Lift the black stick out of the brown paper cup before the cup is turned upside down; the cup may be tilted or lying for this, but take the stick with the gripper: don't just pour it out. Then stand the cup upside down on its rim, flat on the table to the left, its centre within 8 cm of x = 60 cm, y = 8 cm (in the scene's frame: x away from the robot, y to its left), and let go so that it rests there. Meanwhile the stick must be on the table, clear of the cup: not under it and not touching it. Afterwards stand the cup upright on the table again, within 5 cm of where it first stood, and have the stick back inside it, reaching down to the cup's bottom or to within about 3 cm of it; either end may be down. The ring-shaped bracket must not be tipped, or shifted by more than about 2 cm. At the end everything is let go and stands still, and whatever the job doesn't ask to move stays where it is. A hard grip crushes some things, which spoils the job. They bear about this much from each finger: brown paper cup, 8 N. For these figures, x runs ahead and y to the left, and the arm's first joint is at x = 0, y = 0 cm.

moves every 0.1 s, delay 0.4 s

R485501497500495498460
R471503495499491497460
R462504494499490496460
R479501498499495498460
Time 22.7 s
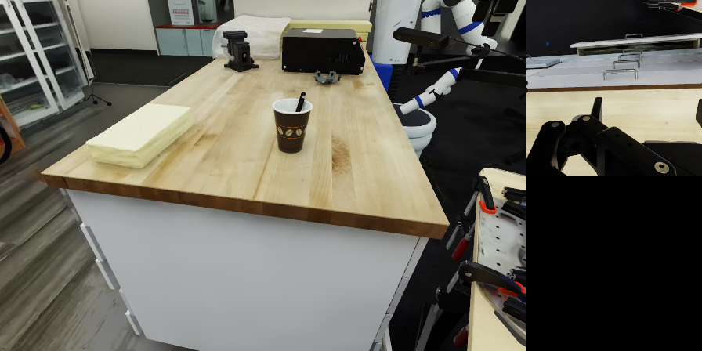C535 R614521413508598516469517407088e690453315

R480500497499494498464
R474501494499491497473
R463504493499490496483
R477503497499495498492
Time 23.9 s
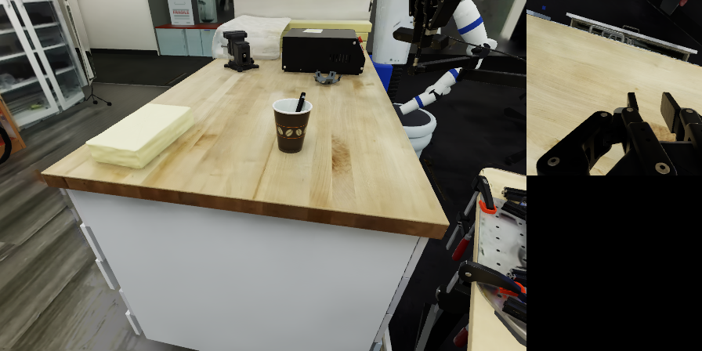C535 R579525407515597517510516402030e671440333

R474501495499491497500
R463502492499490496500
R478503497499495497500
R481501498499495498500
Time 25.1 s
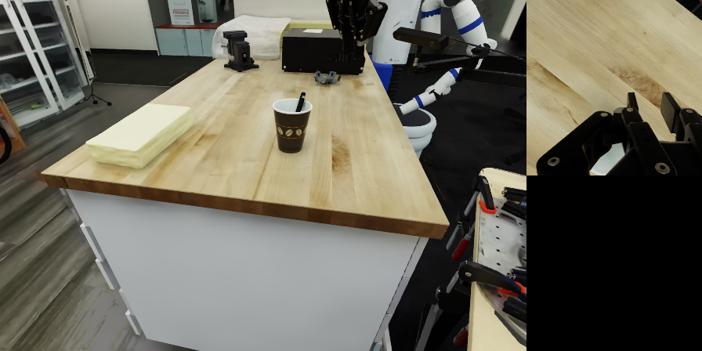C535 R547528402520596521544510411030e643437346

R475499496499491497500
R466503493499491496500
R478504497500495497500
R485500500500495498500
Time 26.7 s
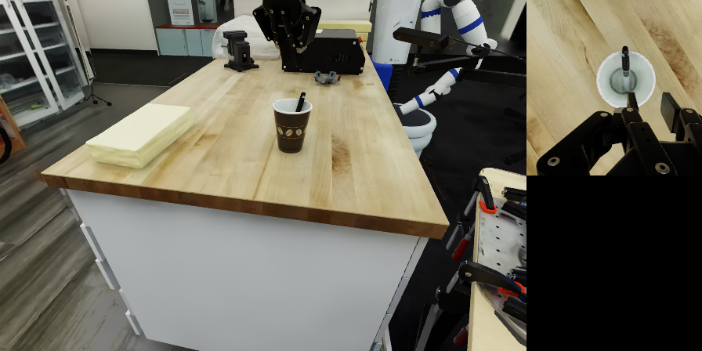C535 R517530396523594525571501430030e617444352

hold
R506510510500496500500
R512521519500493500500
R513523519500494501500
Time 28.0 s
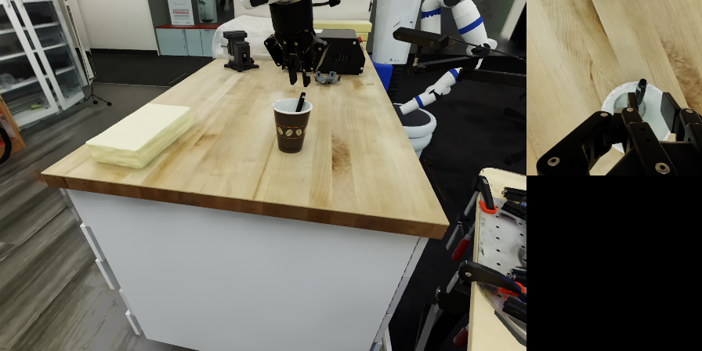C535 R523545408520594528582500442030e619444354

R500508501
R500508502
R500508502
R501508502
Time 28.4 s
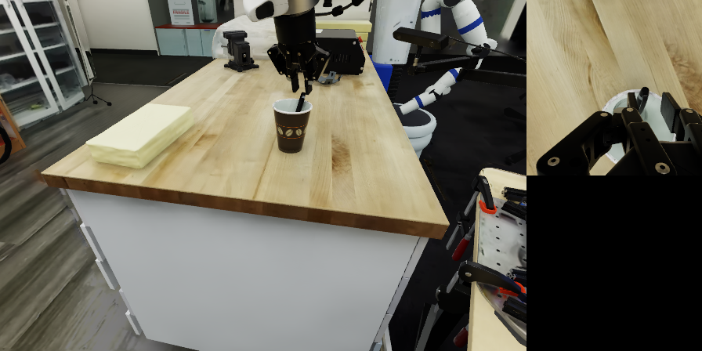C535 R524549409519594528582500443030e619444354

R501505501
hold
hold
hold
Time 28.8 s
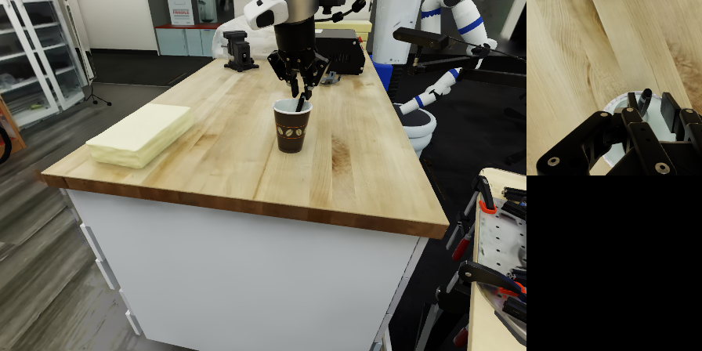C535 R524552410519594528582500443030e618444355

hold
R500500500501500500471
R500500500501500500471
R500500499500500500473
R500500500500500500483
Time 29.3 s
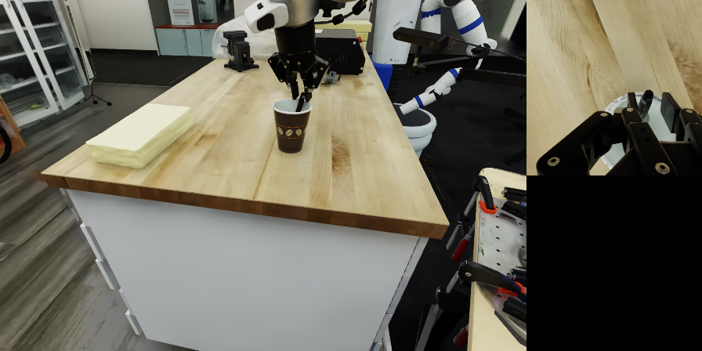C535 R524553410519594528582500443030e618444355

R500500500500500500491
R500500500500500500491
R500477500500500500491
R500454500
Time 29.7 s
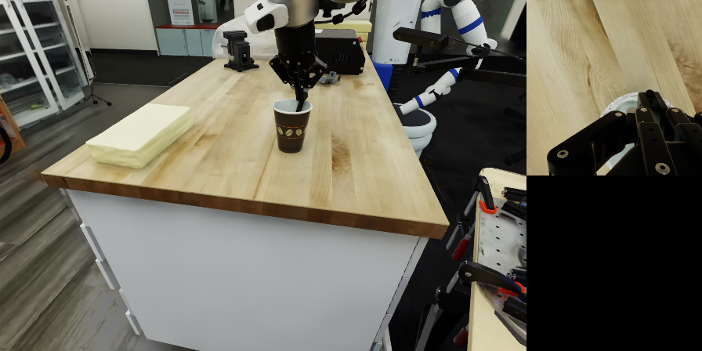C535 R524553410519594529582501443010e618444355

R501438499
R501444498
R496456498500504501491
R494459497501507503491
R491478495502512506491
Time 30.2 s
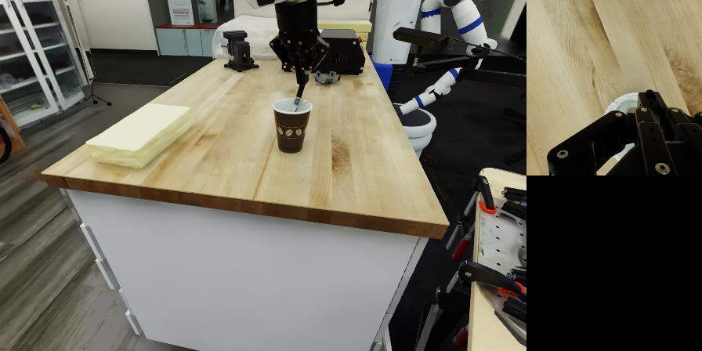C535 R524540410518594529582502443010e621443353

R490497494502515508491
R488508496503515508491
R487505496503516509491
R487501495503516509491
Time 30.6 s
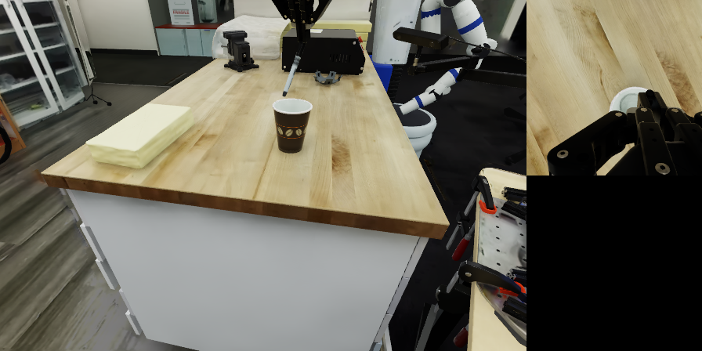C535 R523521409517594529577506437010e625441352

R488503495503516508491
R488504496504516508491
R487504496504515509491
R488503496504515509491
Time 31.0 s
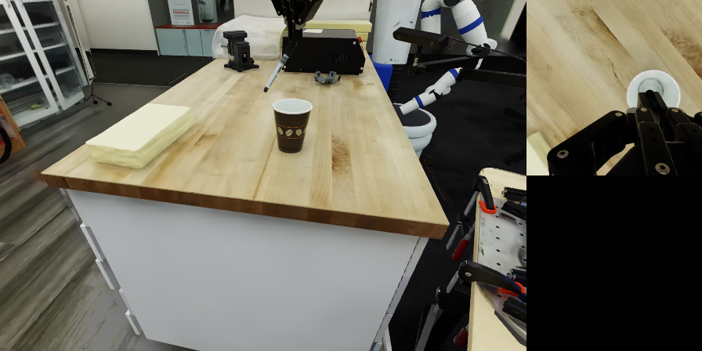C535 R518522407511595529559517421010e625441351

R489503496503516508491
R489502496503516508491
R487503496504516509491
R487503497504516509491
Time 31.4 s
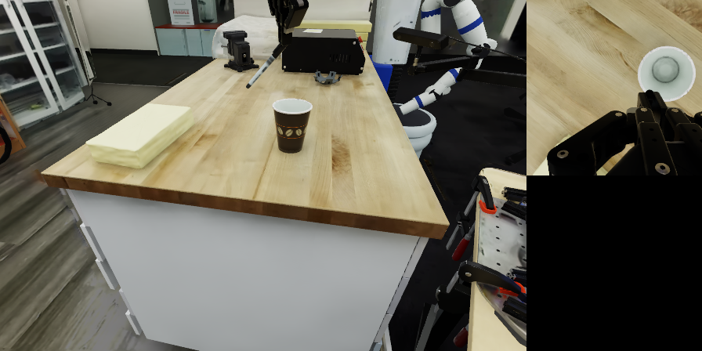C535 R513523406506595532535528410010e624441351

R488503496504515508491
R488503496503515508491
R487503496504516509491
R487505496504516509491
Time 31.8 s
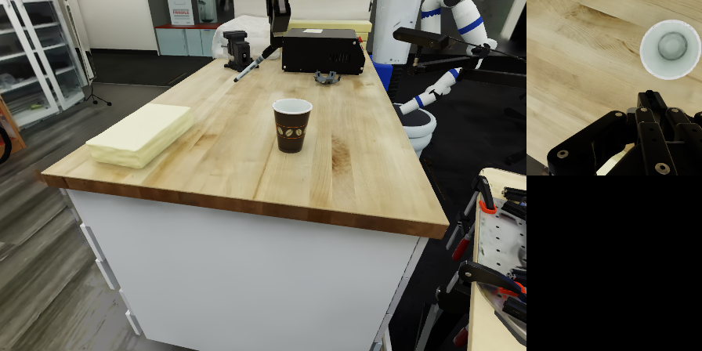C535 R507524403501594535504535407010e623442350

R487507497504516508491
R487513497503516508491
R486516497504516509491
R487521496504515509491
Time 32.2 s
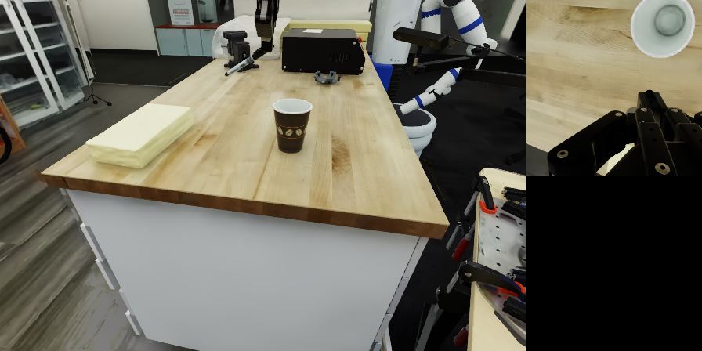C535 R503525402498592539481538410010e621442350

R488522497504515509491
R488522498503516509491
R487522497504516509491
R487521496504516508491
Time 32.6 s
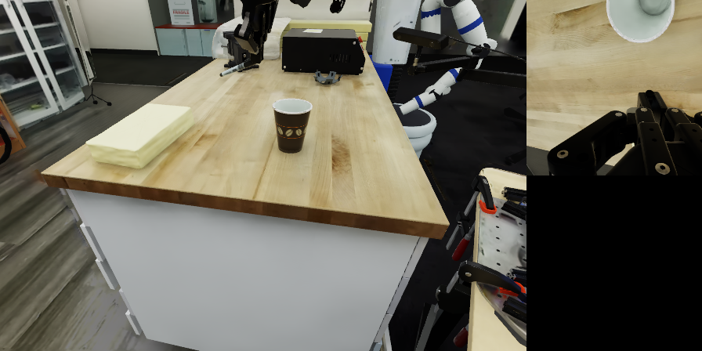C535 R498531400496590544455538419010e616444350

R487521496504516508491
R487521498504516509491
R487521498504516509491
R487522497504515509491
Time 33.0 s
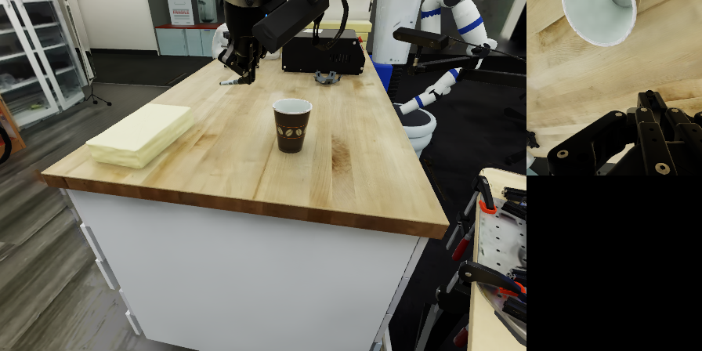C535 R494540398495587549432533435010e610447350

R486521497504515508491
R487521497504516508491
R487521497504516509491
R487521497504516509491
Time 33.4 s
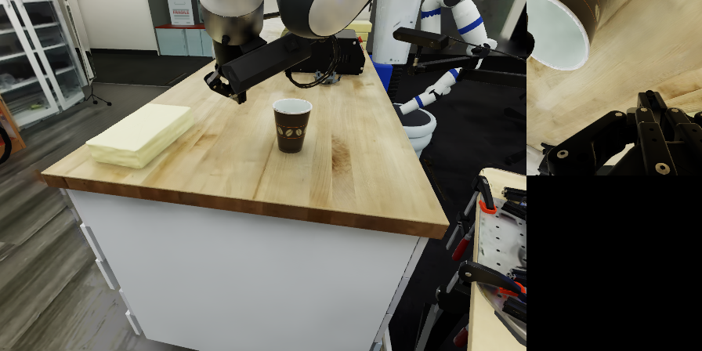C535 R488551396497584555413524458010e602453349

R488522497504516509491
R487520497504516508491
R487519497504515508491
R490519498502511505491
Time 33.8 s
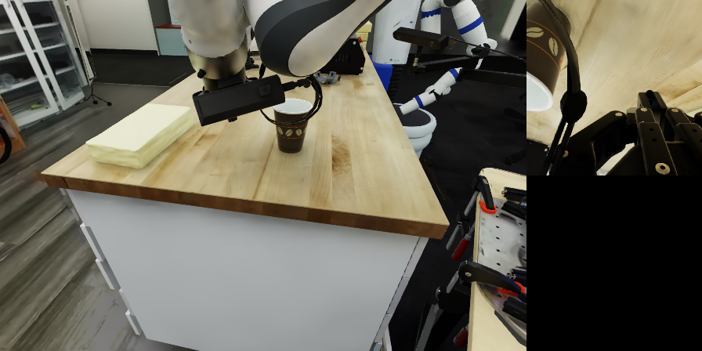C535 R484559395499581559404515478010e594459347

R494519499501506503491
R496515500501505503491
R497510499501503502491
R498509499
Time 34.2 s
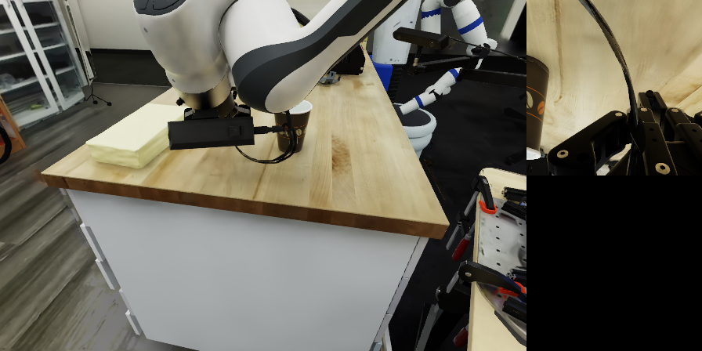C535 R480568393503578562400504501010e587467345

R499508501
R499508502
R498508501
R498508500
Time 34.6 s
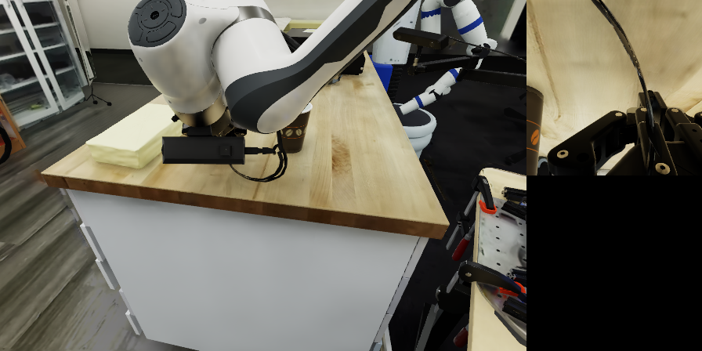C535 R479574392504578562400500506010e583471344

R498508501
R499505501
R499502501
hold
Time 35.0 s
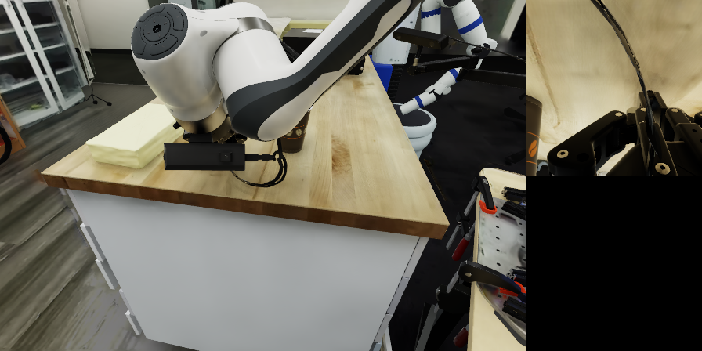C535 R479577393505578562400501507010e583472344

hold
hold
hold
hold
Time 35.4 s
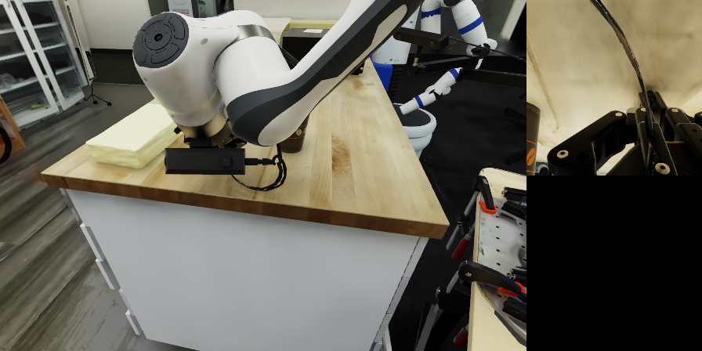C535 R479579393505578563400501507010e582473344

R499500500500500500540
R499500500500500500540
R500489498500500500540
R500479497500500500540
R510469494503502499540
R521469493506504498540
R530480492509506498540
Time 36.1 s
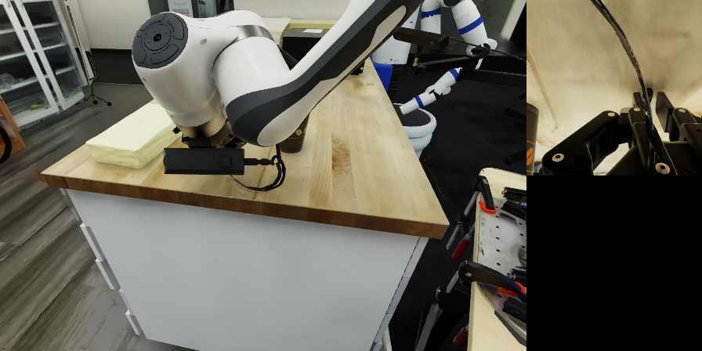C535 R478578393504578563400500507024e582473344

R534488495510507498532
R532494498510506498524
R531492497510506499514
R532490496510506499505
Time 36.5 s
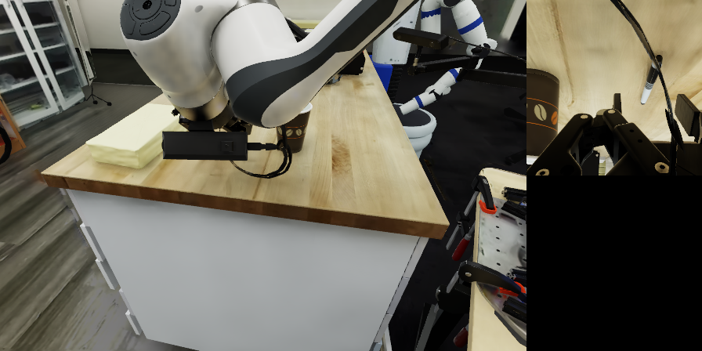C535 R485566390509572569401501512065e586467340

R530491496509506498500
R518495498505503499500
R514496499504503499500
R515495499504503499500
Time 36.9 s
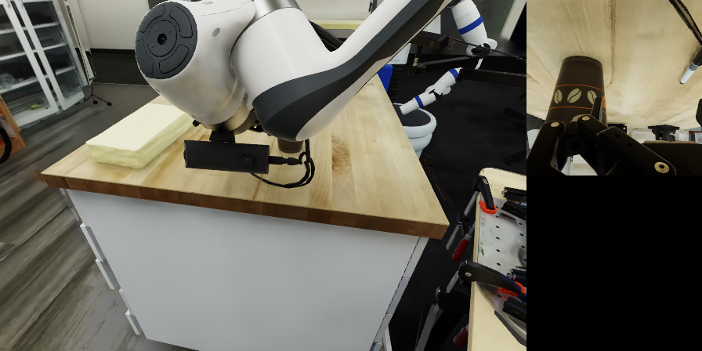C535 R497563389517562577402501521088e589464336

R516495497505503499500
R512496497504502500500
R511497500503502499500
R509497500
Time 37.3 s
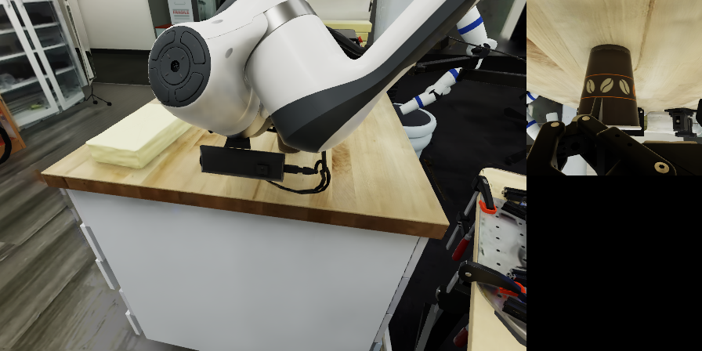C535 R505561388523555581404501527088e591462334

R508497499502501500500
R508497499502501500500
R509498499502502499500
R507498499
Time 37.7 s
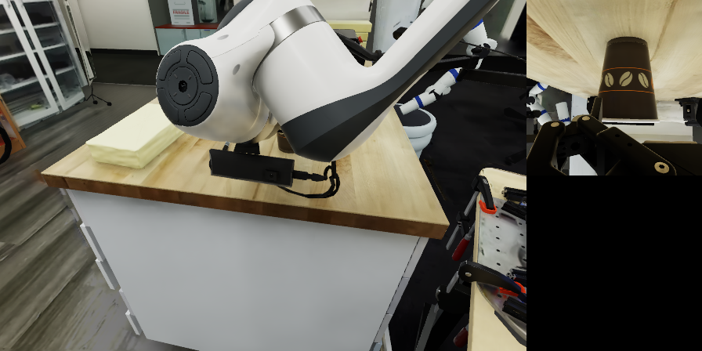C535 R509560387526550583405501530088e592462332

R504499499
R502500499
hold
hold
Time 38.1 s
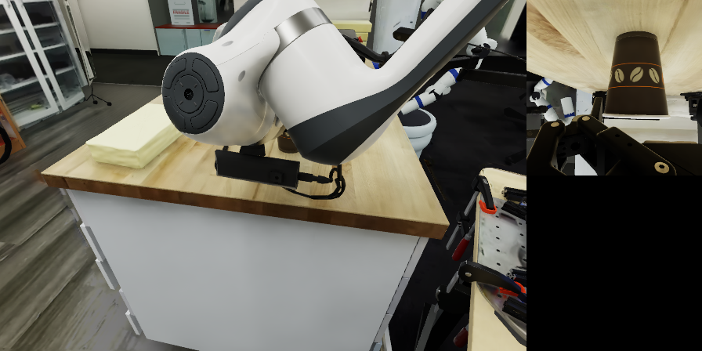C535 R512559387528547584405500532088e593461332

hold
hold
hold
hold
R503508512
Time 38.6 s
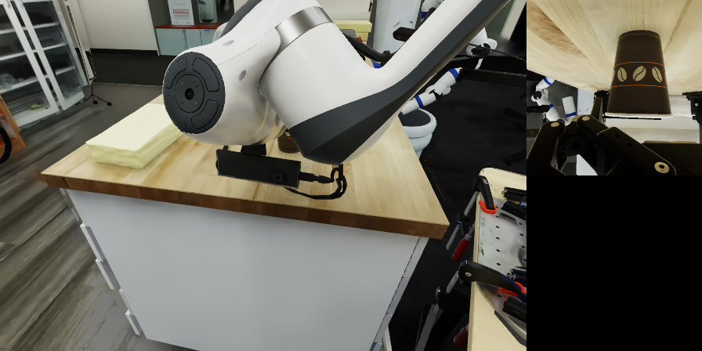C535 R513558387529547583405500532088e593461332

R507516524
R506516526
R504512520
R503508514
R504510516
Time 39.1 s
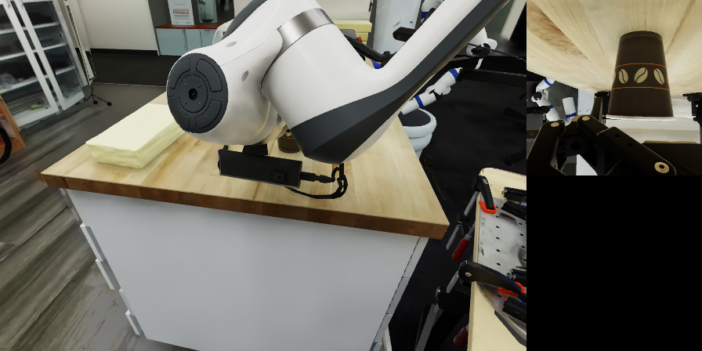C535 R514560390529548583406501533088e593461332

R502509514
R501506510
R501504507
R502505508
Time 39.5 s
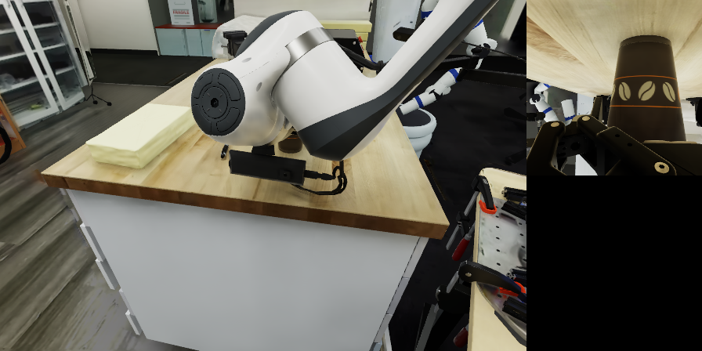C535 R517566399529548583406501533088e592461335

R501505508
R501504506
R500503506
R501504507
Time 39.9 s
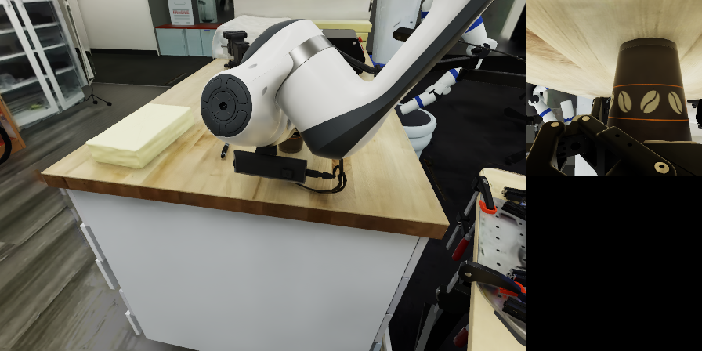C535 R518568402529548583405501533088e592462336

R500503505
R499502502
hold
hold
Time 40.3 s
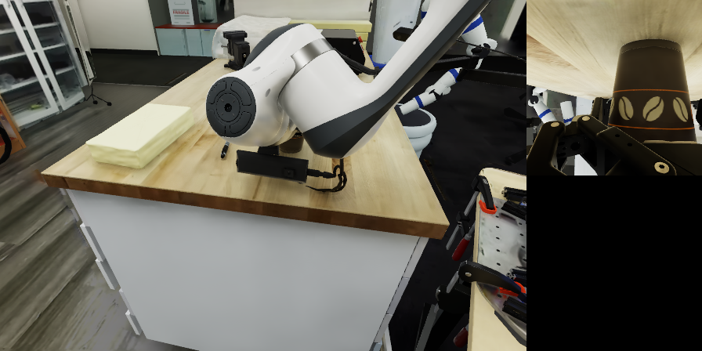C535 R519569405529548583405500533088e591462337

hold
hold
hold
hold
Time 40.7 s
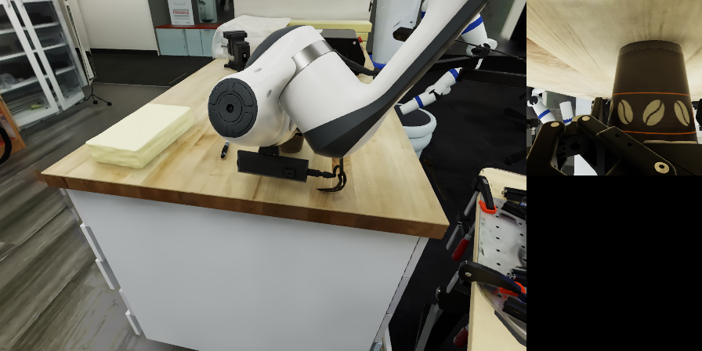C535 R519570405529548583405500532088e591462337

R500500500501500500483
R500500500501500500483
R500500500500500500486
hold
R500487500492500503500
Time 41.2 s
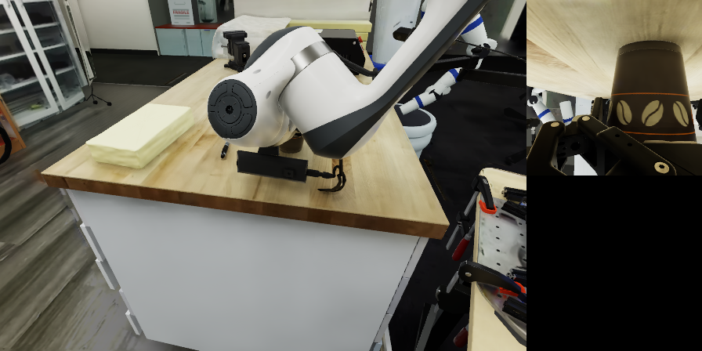C535 R519570405529547583405500532087e591462337

R500475500484500505500
R502475503480500506500
R503490503482500506500
R500504500483500506500
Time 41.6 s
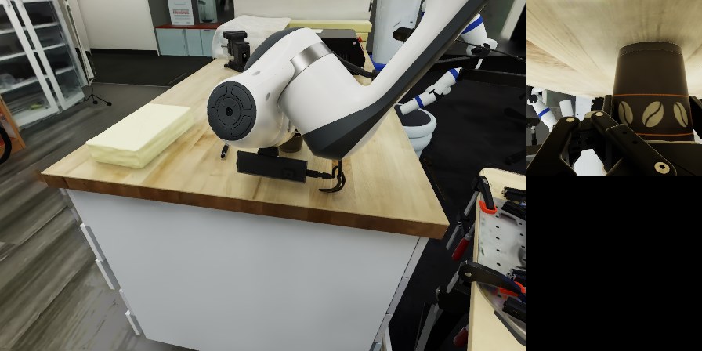C535 R518569405528548583405500532072e592461338

R499500500482500506500
R500496502481499506500
R501500502481499506500
R500503500482500506500
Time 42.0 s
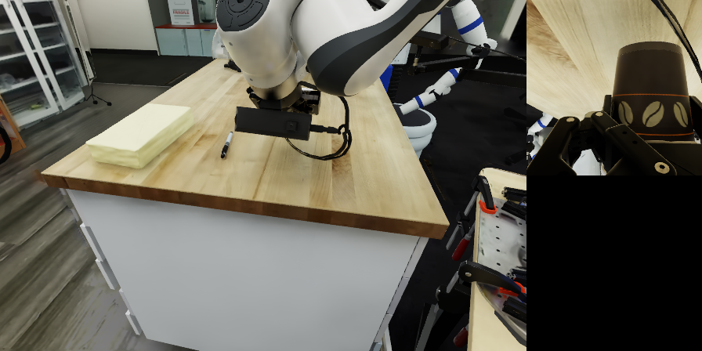C535 R518562406523571567406500533072e603452345

R499501500482500506500
R499502500481500506500
R500504501481500506500
R499506501482499506500
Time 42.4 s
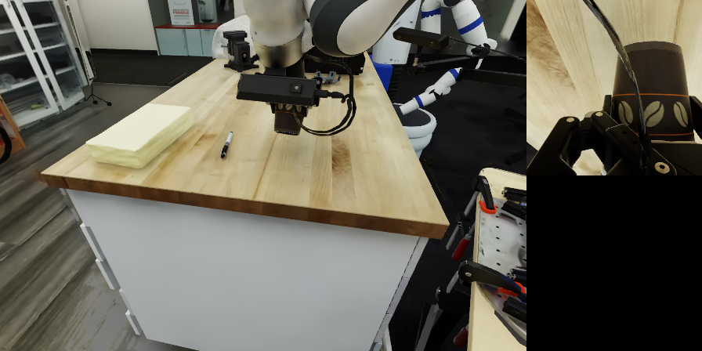C535 R517562408514589542405500533072e610448350

R498506500482499506500
R498507500481500506500
R498508502481500506500
R497510501482500506500
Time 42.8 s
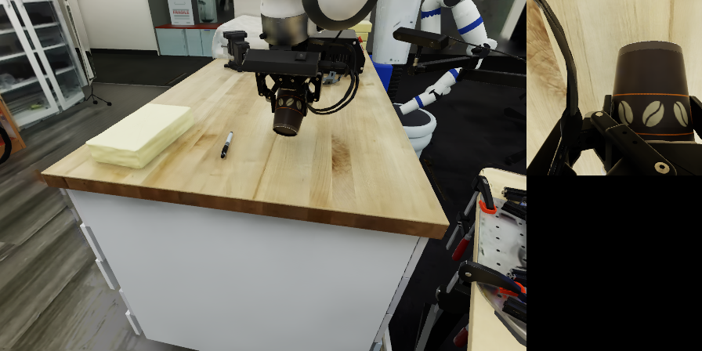C535 R517563408507598520405500533072e612447354

R497511500483500506500
R497511500485499505500
R498510500487499504500
R498505499493500503500
